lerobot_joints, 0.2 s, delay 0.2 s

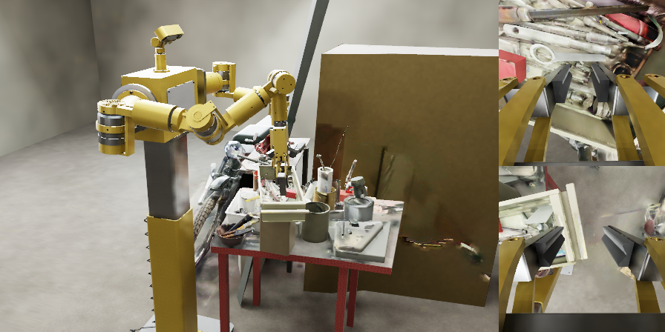R joints -5 74 53 -51 44 120 22, 541 -242 359, 8 2 -100, 18 -98 0, 54. L joints 2 87 -7 -76 -81 92 53, 432 89 240, 9 -9 -99, -64 76 -13, 28. Camera 934 -1679 985, -32 88 -34, 94 34 0
{"right_j1.pos": -5.5, "right_j2.pos": 73.6, "right_j3.pos": 53.4, "right_j4.pos": -51.5, "right_j5.pos": 44.2, "right_j6.pos": 119.9, "right_j7.pos": 22.4, "right_grip.pos": 59, "left_j1.pos": 2.1, "left_j2.pos": 86.9, "left_j3.pos": -6.5, "left_j4.pos": -75.8, "left_j5.pos": -81.1, "left_j6.pos": 91.6, "left_j7.pos": 52.8, "left_grip.pos": 31}

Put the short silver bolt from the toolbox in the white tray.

{"right_j1.pos": -5.5, "right_j2.pos": 73.6, "right_j3.pos": 53.4, "right_j4.pos": -51.5, "right_j5.pos": 44.2, "right_j6.pos": 119.9, "right_j7.pos": 22.4, "right_grip.pos": 61, "left_j1.pos": 2.6, "left_j2.pos": 86.8, "left_j3.pos": -6.4, "left_j4.pos": -76.1, "left_j5.pos": -80.6, "left_j6.pos": 91.4, "left_j7.pos": 52.1, "left_grip.pos": 32}
